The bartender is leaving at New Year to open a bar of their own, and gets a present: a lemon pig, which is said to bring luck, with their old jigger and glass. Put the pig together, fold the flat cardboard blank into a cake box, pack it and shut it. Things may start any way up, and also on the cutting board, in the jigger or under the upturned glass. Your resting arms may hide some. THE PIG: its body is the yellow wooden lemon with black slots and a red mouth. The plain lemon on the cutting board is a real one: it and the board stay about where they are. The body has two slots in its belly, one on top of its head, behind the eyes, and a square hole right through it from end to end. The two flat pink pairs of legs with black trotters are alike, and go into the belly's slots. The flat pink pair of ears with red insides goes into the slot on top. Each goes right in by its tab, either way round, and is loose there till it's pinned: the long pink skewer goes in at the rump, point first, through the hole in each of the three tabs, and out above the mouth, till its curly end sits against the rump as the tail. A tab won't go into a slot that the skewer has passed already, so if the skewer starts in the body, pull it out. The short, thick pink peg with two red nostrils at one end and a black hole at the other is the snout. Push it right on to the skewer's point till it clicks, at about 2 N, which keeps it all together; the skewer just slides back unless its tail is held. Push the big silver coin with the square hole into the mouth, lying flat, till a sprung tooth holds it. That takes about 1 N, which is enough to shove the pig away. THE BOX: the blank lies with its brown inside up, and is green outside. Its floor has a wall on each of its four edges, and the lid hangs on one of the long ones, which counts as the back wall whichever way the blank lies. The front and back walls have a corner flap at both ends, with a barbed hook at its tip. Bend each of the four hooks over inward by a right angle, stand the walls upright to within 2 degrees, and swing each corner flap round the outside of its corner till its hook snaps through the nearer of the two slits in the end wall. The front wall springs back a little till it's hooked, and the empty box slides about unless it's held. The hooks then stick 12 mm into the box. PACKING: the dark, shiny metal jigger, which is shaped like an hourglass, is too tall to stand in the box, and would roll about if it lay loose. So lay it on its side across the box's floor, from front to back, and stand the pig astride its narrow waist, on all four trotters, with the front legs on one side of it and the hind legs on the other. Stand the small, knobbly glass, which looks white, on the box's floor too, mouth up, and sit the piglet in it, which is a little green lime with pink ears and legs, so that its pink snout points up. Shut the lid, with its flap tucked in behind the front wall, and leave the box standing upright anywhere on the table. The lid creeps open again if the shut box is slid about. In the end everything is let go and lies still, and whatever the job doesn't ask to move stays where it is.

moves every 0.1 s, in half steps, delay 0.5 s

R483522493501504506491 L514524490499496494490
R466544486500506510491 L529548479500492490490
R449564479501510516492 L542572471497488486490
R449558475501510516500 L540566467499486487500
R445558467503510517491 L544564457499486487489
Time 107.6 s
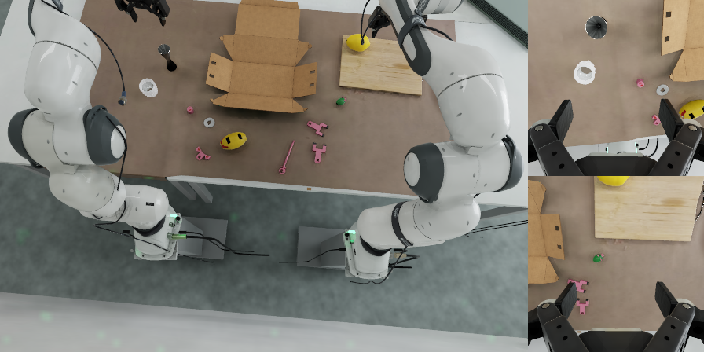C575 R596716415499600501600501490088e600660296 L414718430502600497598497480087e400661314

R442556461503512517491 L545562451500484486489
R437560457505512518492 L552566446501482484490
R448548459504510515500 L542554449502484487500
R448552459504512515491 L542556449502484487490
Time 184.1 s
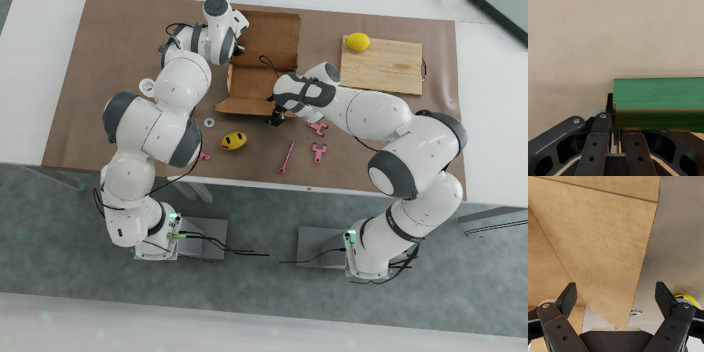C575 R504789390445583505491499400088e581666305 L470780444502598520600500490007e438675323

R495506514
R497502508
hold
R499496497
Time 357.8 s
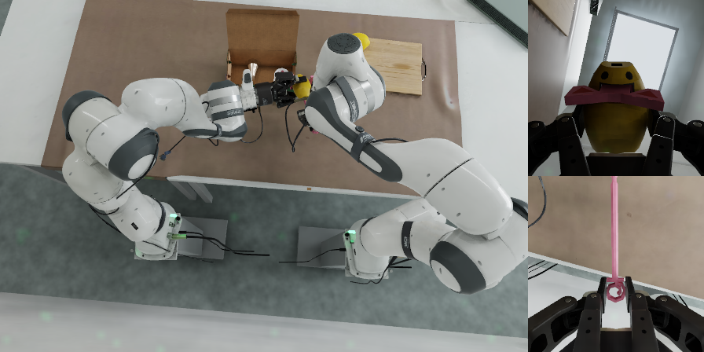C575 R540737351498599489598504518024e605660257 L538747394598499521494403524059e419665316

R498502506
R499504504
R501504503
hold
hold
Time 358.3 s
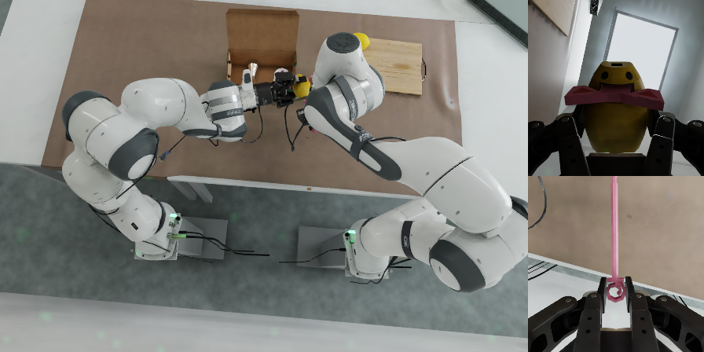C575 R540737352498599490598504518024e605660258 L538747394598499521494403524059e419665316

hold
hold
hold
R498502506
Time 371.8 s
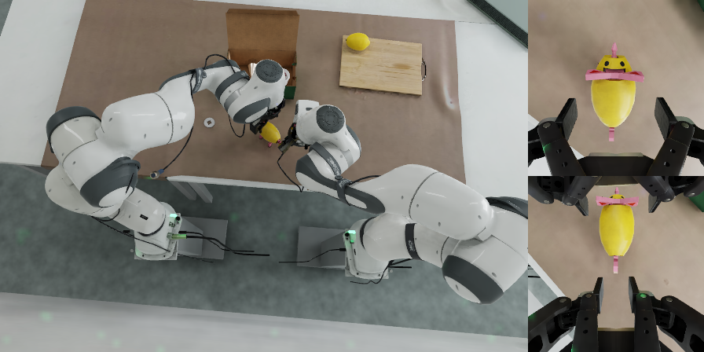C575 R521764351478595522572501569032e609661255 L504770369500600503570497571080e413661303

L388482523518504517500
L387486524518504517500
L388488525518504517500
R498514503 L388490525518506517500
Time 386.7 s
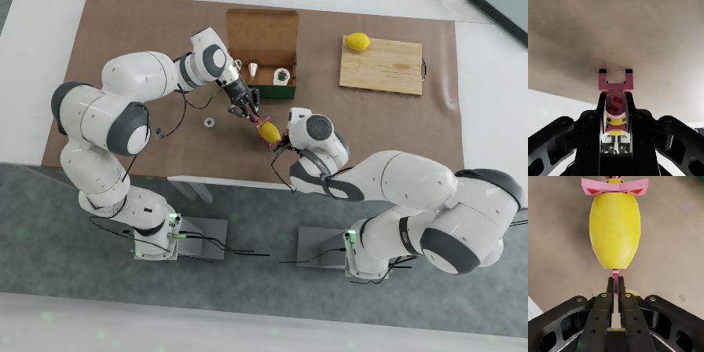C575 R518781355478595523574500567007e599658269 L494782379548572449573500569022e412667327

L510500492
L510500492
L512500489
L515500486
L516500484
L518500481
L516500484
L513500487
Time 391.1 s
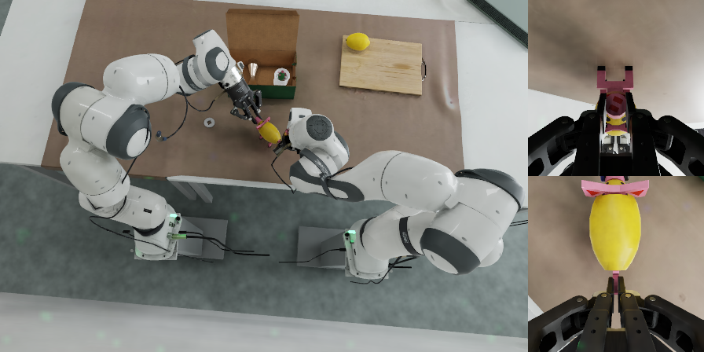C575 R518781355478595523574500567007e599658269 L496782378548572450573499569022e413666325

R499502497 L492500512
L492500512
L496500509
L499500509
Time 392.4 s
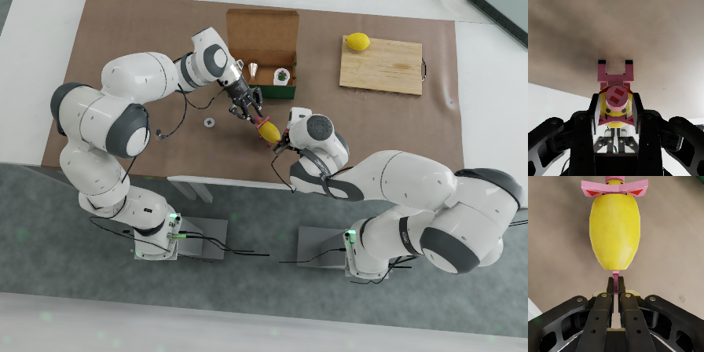C575 R517781355478595524574500567007e598658269 L495779379549571449573499569036e412666325

L417518490530496528500
L408520493533496530500
L422516493528496526500
L416516491532498527508
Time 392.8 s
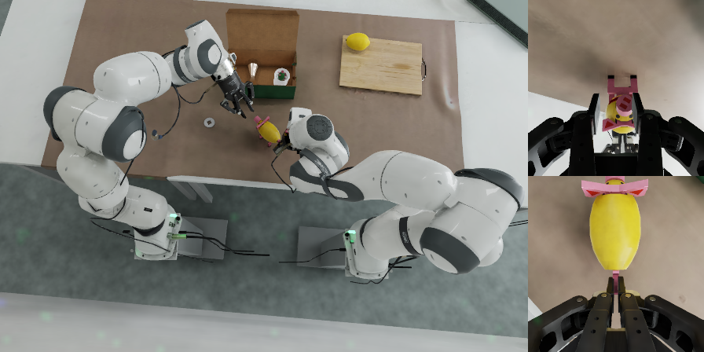C575 R517781355478595524574500567007e598658269 L486779383541579455574499567040e410665322

L410518494536498529508
L424514494529498525508
L419514491531498526500
L412516494534498528500
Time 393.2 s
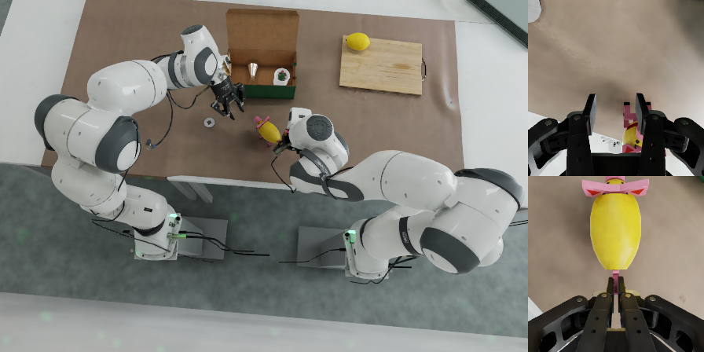C575 R517781355478595524574500567007e598658269 L476783384531589465574500567044e409662315

L426512495530498523500
L428512492530498523508
L430510493529498522508
L433508495529498522507
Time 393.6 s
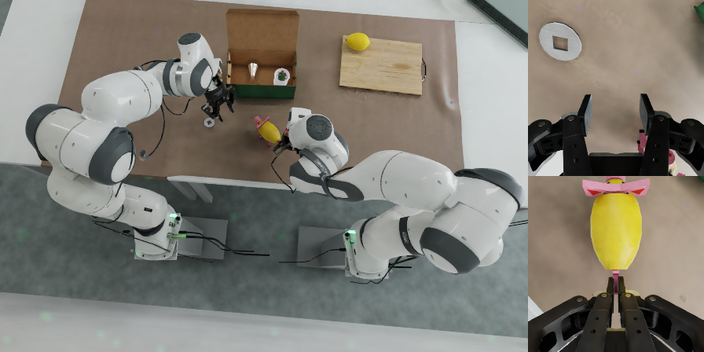C575 R517781355478595523574500567007e598658269 L466786385520595477575500566052e407661309

L444504493525498517500
L461498493518498512500
L474494492514500507500
L485492494513500506500
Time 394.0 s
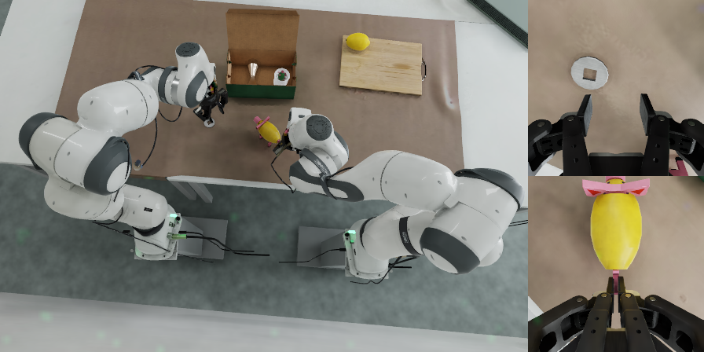C575 R517781355478595523574500567007e598658269 L456790386509599488575501566056e406660304

L487492494511500505500
L489492495511500505500
L489492495509498504500
L490490493508498503500
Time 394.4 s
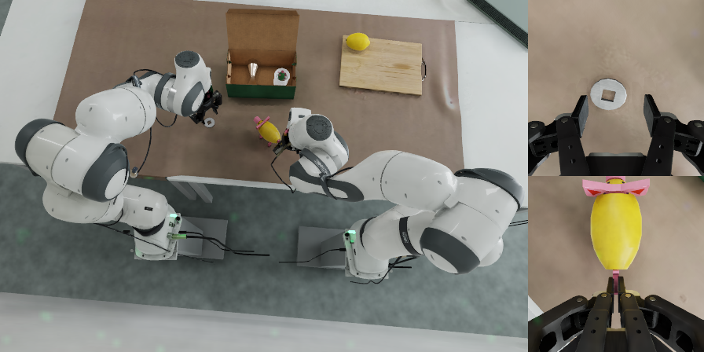C575 R517781355478595523574500567007e598658269 L450792386503600495574501567060e405659301

L492492494506500502500
L495504497
L498516499
L502522501
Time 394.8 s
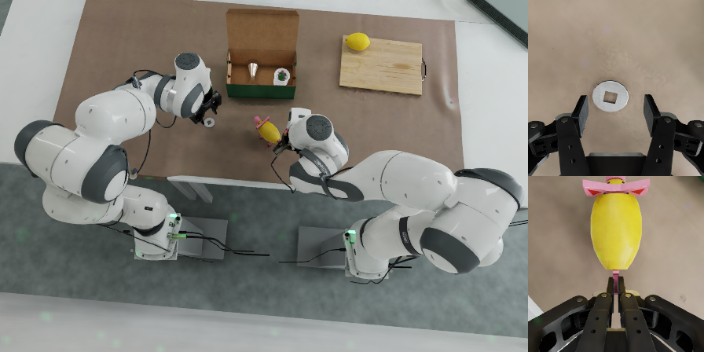C575 R517781355478595523574500567007e598658269 L449792386502600497575501567060e405659299

L503526502497500501494
L504526505497500501494
L507528507496500499494
L510532507
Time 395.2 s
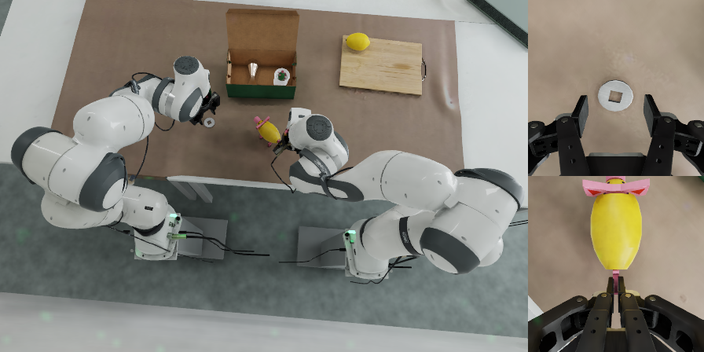C575 R517781355478595523574500567007e598658269 L448791385500600501574499567060e405659296

L512534508
L512532508
L512528508
L510524510
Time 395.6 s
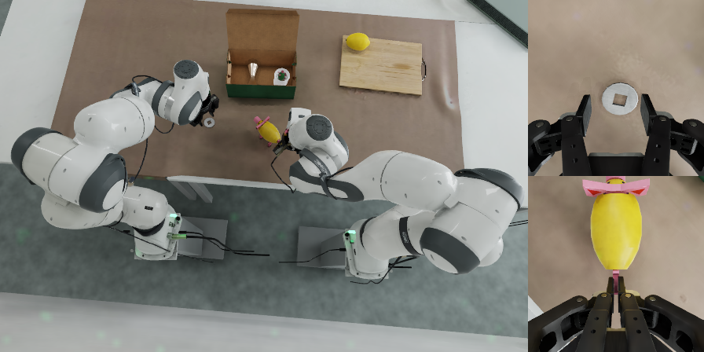C575 R517781355478595523574500567007e598658269 L447792384500600502574499567054e405659296

L510520510
L512518511
L512516508
L510512510
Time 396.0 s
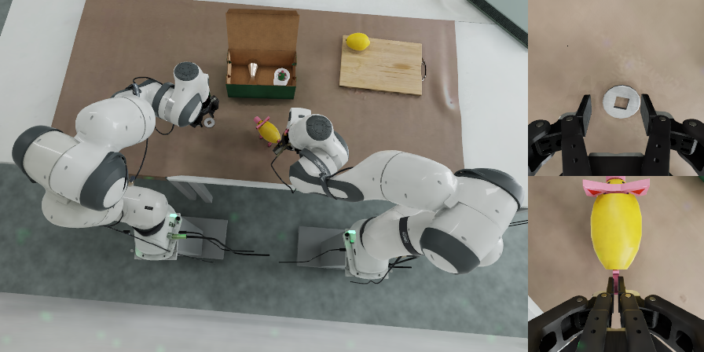C575 R517781355478595523574500567007e598658269 L446794384500600502575499567054e405659297

L510506510
L506502509
L504498505
L499496502
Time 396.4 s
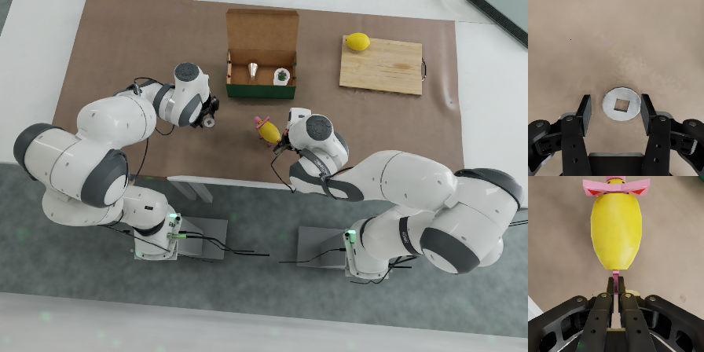C575 R517781355478595523574500567007e598658269 L446796384500600502574499567054e405659298

L497496498
L495496497
L496496495
L496496495
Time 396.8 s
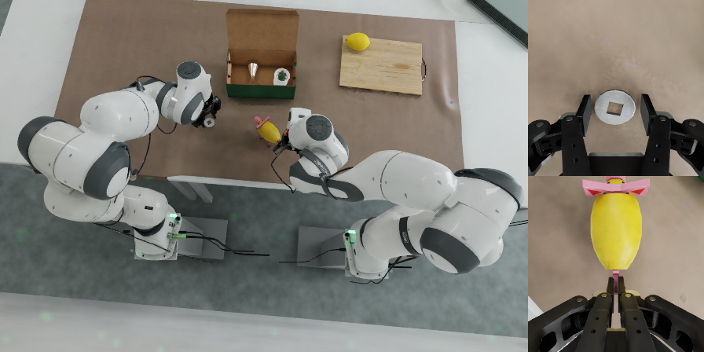C575 R517781355478595523574500567007e598658269 L448797385500600500575500567054e406660302

L496496495
L496496495
L495496497
L495496497
L497496498
L497496498
L497496498503500499460
L497496498503500499460
L497498498502500501460
L496500495500500500460
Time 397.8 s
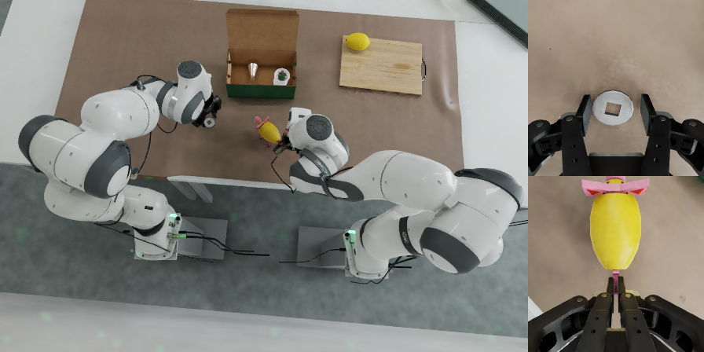C575 R517781355478595523574500567007e598658269 L448797385500600499575500567054e406660303

L498502496500500500460
L499502497500500500460
hold
hold
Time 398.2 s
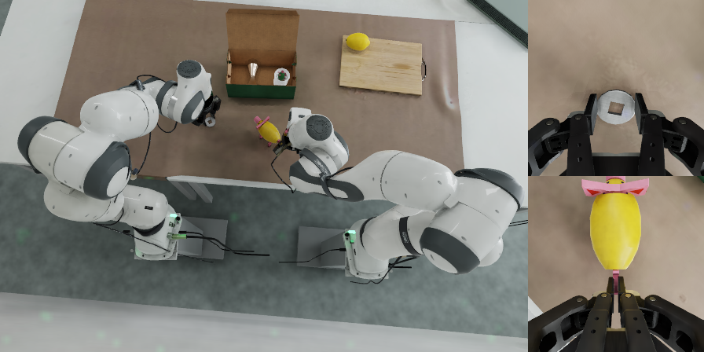C575 R517781355478595523574500567007e598658269 L448797386500600500574500567042e406660302

hold
hold
hold
hold
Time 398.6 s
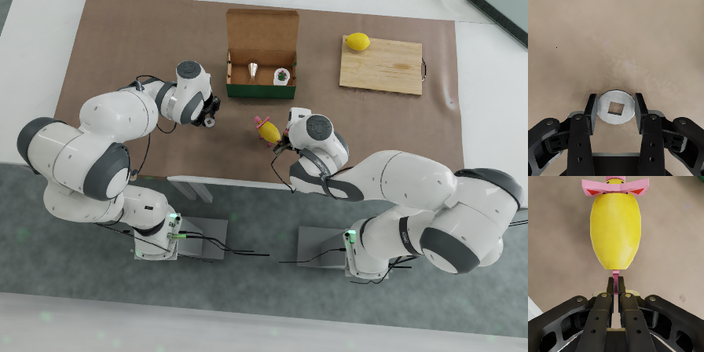C575 R517781355478595523574500567007e598658269 L448797385500600500574500567042e406659301

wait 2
L503476499
L503450499
L532448500
L562450501
L585464503
L604476503
L610484505496500499490
L607492510
L609498514494500501490
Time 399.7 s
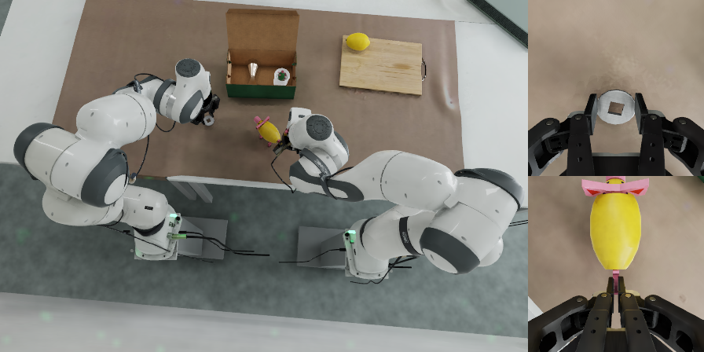C575 R517781355478595523574500567007e598658269 L448792385499600502575499567042e405659298

L611500515493500503490
L608502516492500502490
L605502513492500502490
L596504512492500502490
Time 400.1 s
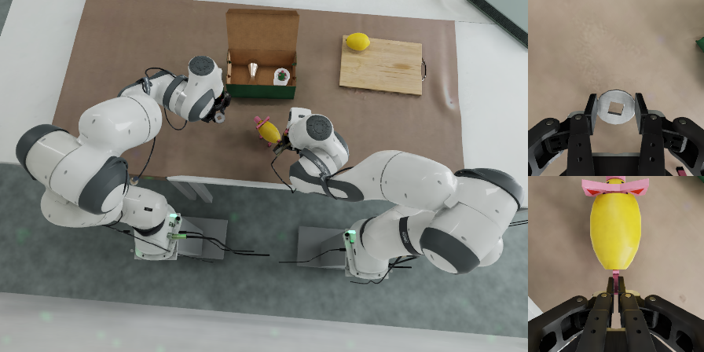C575 R517781355478595523574500567007e598658269 L460786385500600504574497567042e406659296

L584506511493500500490
L574508509493500500490
L562508508493500500490
L546510507492500502490
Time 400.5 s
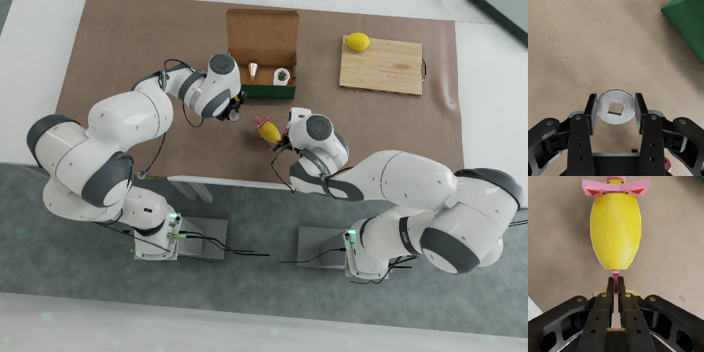C575 R517781355478595523574500567007e598658269 L474783385499600505574497567042e409660301

L539512500492500502490
L534512496493500500490
L534512492493500500490
L534512492493500500490
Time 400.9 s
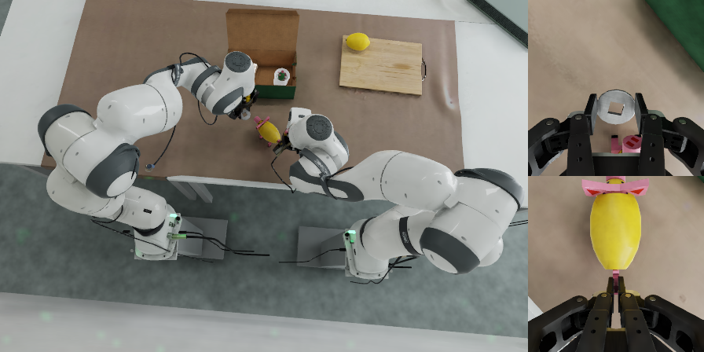C575 R517781355478595523574500567007e598658269 L483782386499600505574497567042e411661306

L536512490493500500490
L536512490493500500490
L531512494493500500490
L529512496493500500490
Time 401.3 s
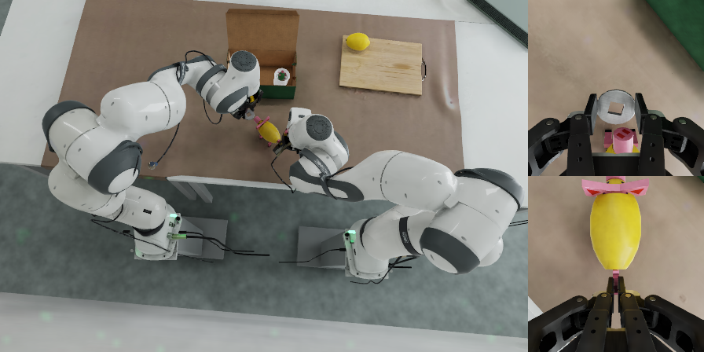C575 R517781355478595523574500567007e598658269 L487782386499600505574498567042e412661308

L529512496493500500490
L529512496493500500490
L529512496493502500490
L529512496493502500490
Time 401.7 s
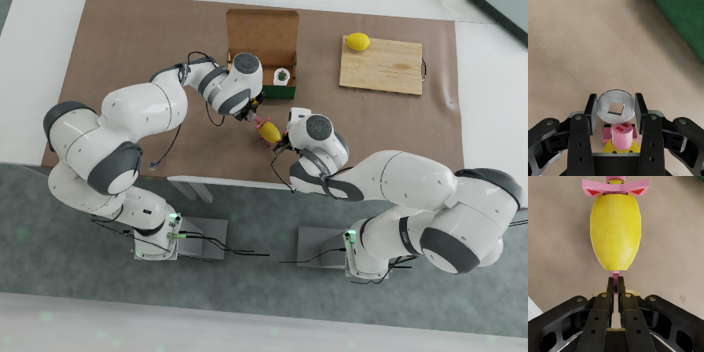C575 R517781355478595523574500567007e598658269 L488782384499600505574498567042e412661308

L529514496493500500490
L528512495494500498490
L524510493
L521508490
L520506489
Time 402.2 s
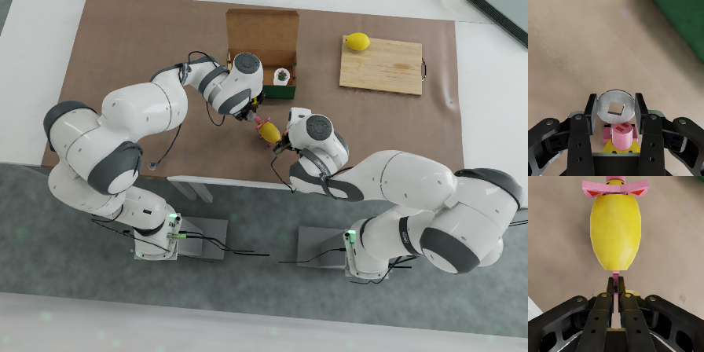C575 R517781355478595523574500567007e598658269 L488782384498600505574498567042e413661308

L520506489
L520506489
L520506489
L518506488
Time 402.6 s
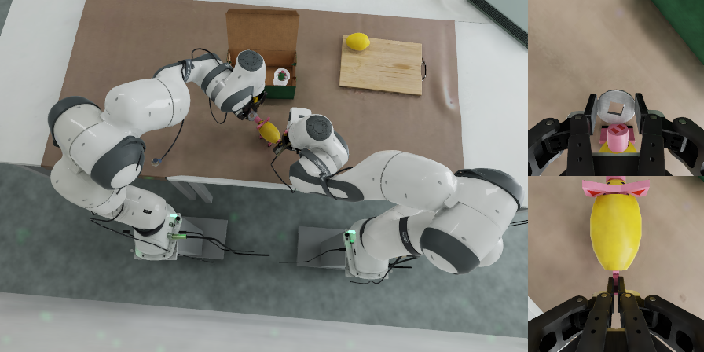C575 R517781355478595523574500567007e598658269 L489783385497600503574500567042e413662311

L518506488
L518506488
L518506488
L518506488
L518506488
L513506495e503502507
L505508503e502502508
L499508509e500502510
L499508509e500502510
L499506509
L497506508
L497504508
L495504507
L495502507
L495502507
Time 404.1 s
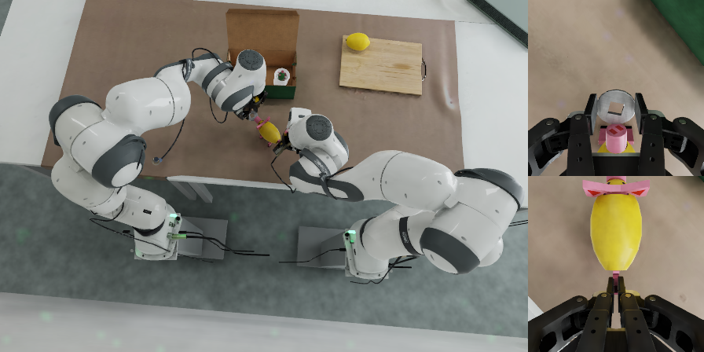C575 R517781355478595523574500567007e598658269 L490783386497600502574501567042e414662312

L497502505
L495502504
L496500502
hold
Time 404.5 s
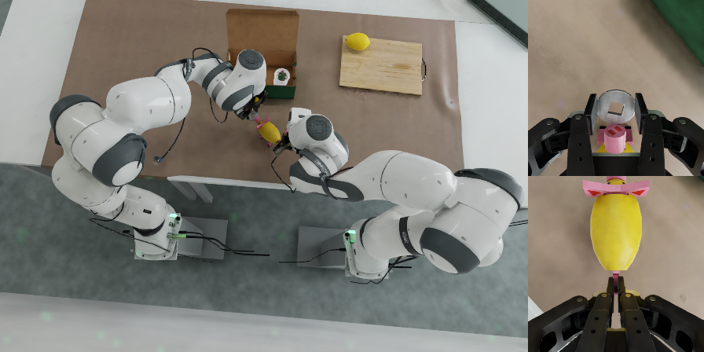C575 R517781355478595523574500567007e598658269 L490783386497600502574501567042e414662312

hold
hold
hold
hold
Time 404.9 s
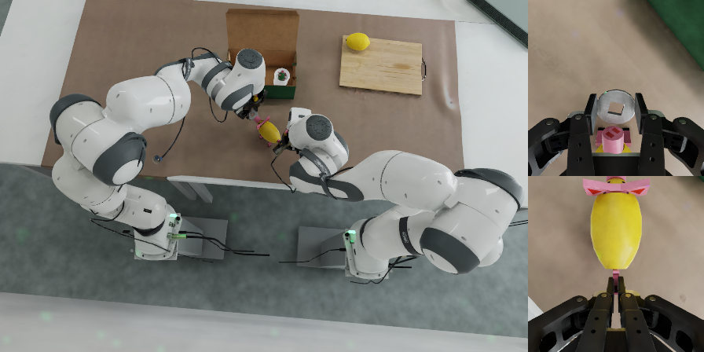C575 R517781355478595523574500567007e598658269 L490784387498600502574500567042e414663313

hold
hold
hold
hold
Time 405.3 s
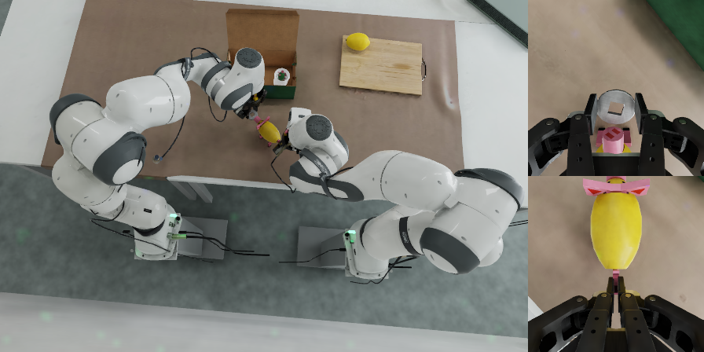C575 R517781355478595523574500567007e598658269 L490784387498600502574500567042e414663313

L503500492
L507500486
L512500482
L516500477498500499490
L515500479
L512500479
L510498482
L508498484
L508498484
L508500484
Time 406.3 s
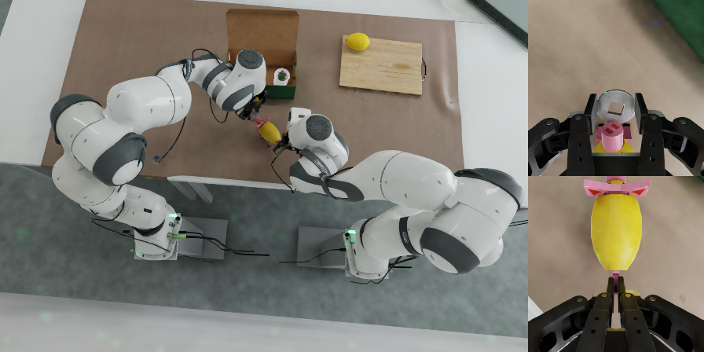C575 R517781355478595523574500567007e598658269 L491784385499600501575500566042e414663313

L508500484
L507500486
L507500486
L507500486502494501490
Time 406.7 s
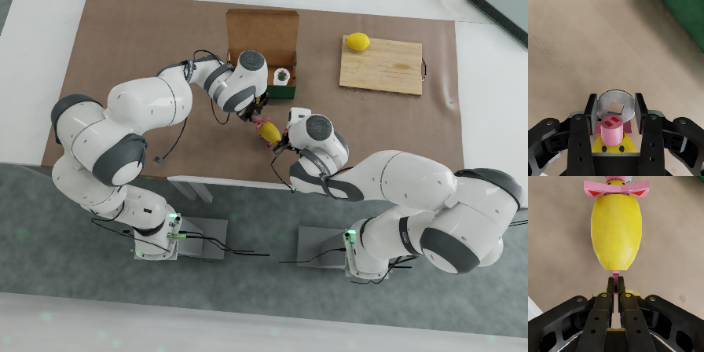C575 R517781355478595523574500567007e598658269 L493784384500600500575500566042e414663313

L508500484502494501490
L508500484502494501490
L508502484502494501490
L508502484502494501490
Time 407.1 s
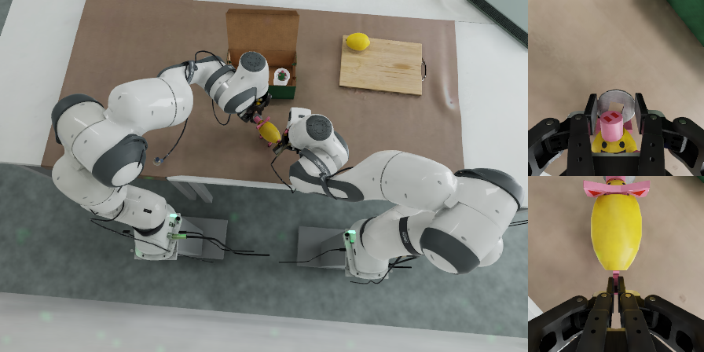C575 R517781355478595523574500567007e598658269 L494784383500600500576500565042e414663312

L508502484
L508502484
L508502484
L508502484
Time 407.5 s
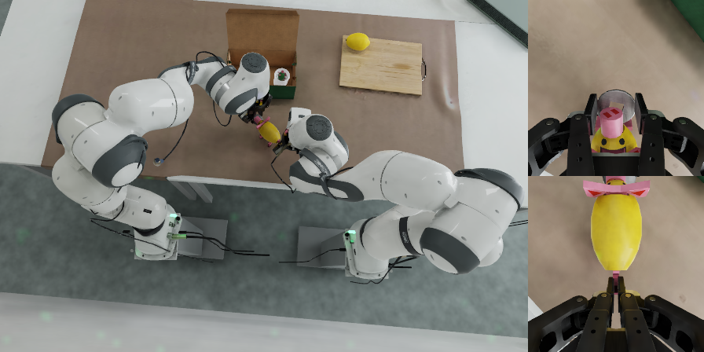C575 R517781355478595523574500567007e598658269 L494784382500600500576500565042e414663312

L507500486
L507500486
L507500486
L507500486
L507500486
L507500486
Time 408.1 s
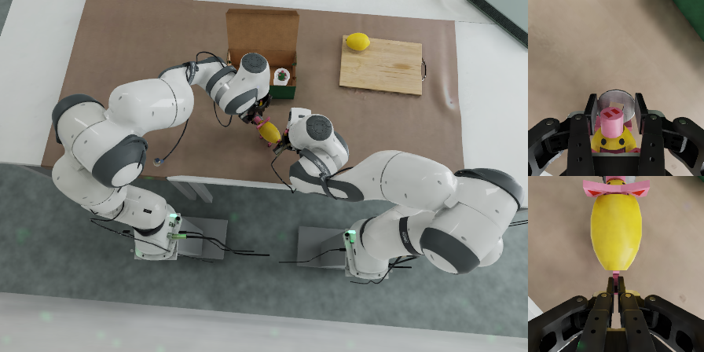C575 R517781355478595523574500567007e598658269 L494784382500600500574500567042e414663312

L507500486
L507500486
L507500486
L505500489
L500502493
L498502496
L494502498
L495502497
L496502495
L497502493
L498502492
L500502490
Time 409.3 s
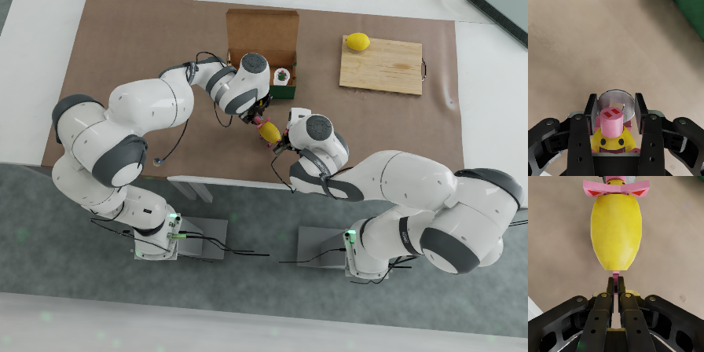C575 R517781355478595523574500567007e598658269 L494784382500600500574500568042e414663312

L501502488
L503502488
L500500493
L496498502
L491498506
L490498508
L490498508
L489498509
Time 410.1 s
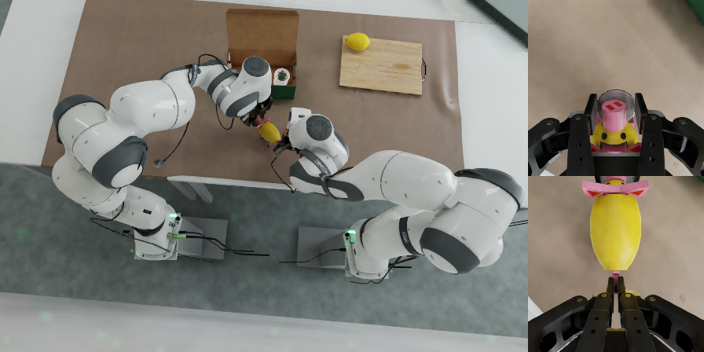C575 R517781355478595523574500567007e598658269 L496784379500600500574500567042e415663312

L489498509
L489498509
L489498509
L489498509
L489498509
L490498508
L493498507
L495498504
L498498503
hold
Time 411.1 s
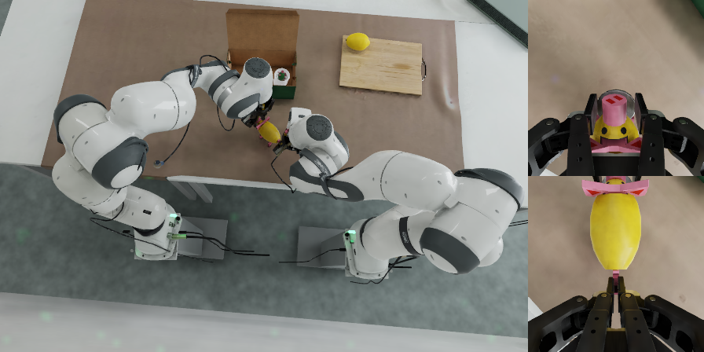C575 R517781355478595524574500567007e598658269 L496784379500600500574500567042e415663312

hold
hold
L505498496
L507500493
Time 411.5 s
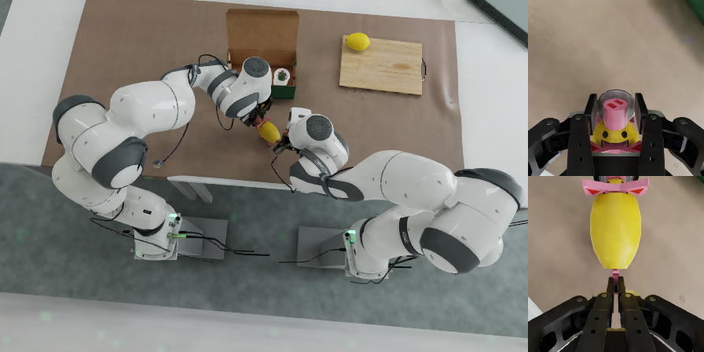C575 R517781355478595524574500567007e598658269 L495784379499600501574500567042e415662312

L510500490
L513500487
L517500482
L519500479
L518500481
L516500484
L513500487
L512500489
L511500491
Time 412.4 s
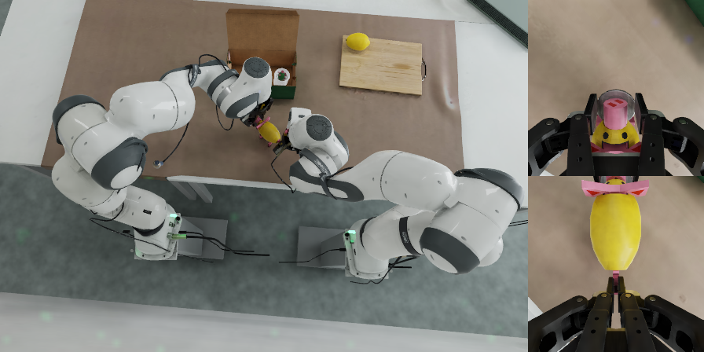C575 R517781355478595523574500567007e598658269 L496784379499600501574500567042e415662311

L506500495
L506500495
L506500495
L506500495
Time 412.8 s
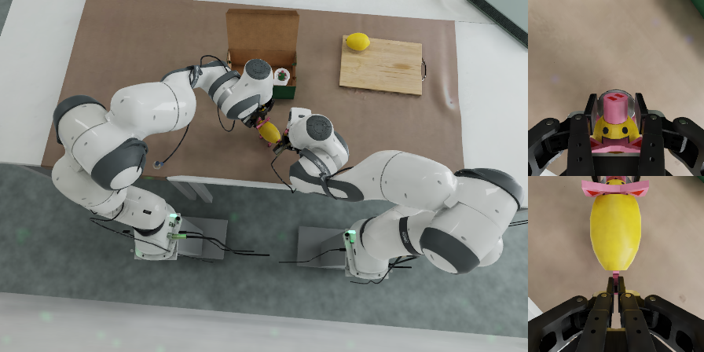C575 R517781355478595523574500567007e598658269 L497784378499600501574500567042e415662311

L506500495
L506500495
L506500495
L506500495
L506500495
L506500495
R500500500500500500523 L506500495498500499514
R500500500500500500523 L506500495498500499514
R500500500500500500523 L506500495498500499514
R500500500500500500511 L501500503498500499510
L491500513
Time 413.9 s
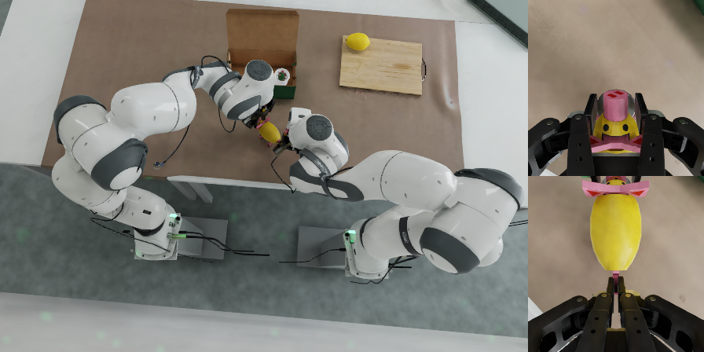C575 R517781355478595523574500567007e598658269 L497784378499600502574500567042e415662311

L489500517
L489500517
L491500513
L494500508
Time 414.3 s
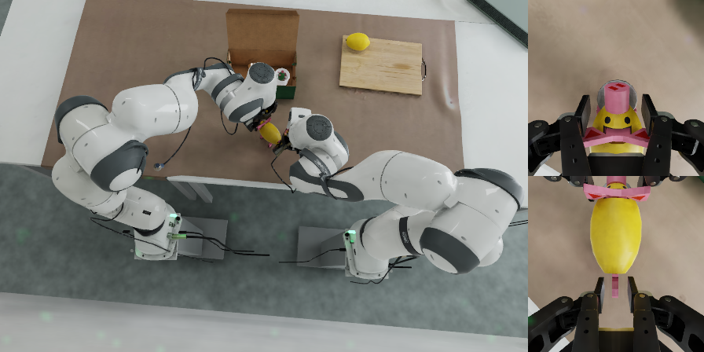C575 R517781355478595523574500567030e598658269 L499784375499600502575500567056e415662311

L499500504
hold
R498472503502500501532 L483496522
R493446507503500502532 L463492543
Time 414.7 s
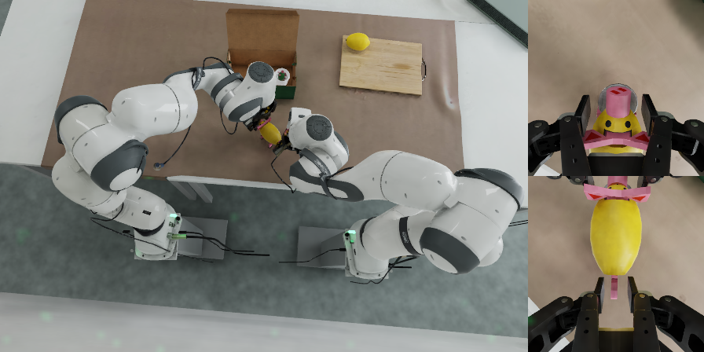C575 R517781355478595523574500567030e598658269 L498784376499600501574500568056e415662311

R493436507505500503530 L457490548
R479450524505502506538 L466492535
R466472540509502508525 L480492515
R461490546507502507520 L494494498
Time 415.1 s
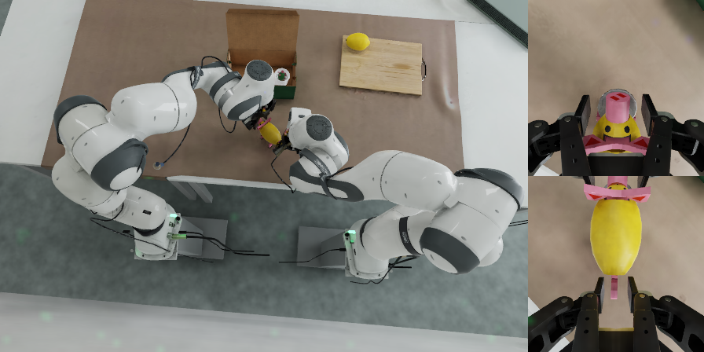C575 R517781355478595524574500567031e598658269 L497784377499600501574500567056e415662311

R463520547505502506500 L492468504495496489478
R466544542503502502495 L487442515490494476477
R471546531503502499495 L480440518491494477478
R475546522500502500495 L469426527492492473479
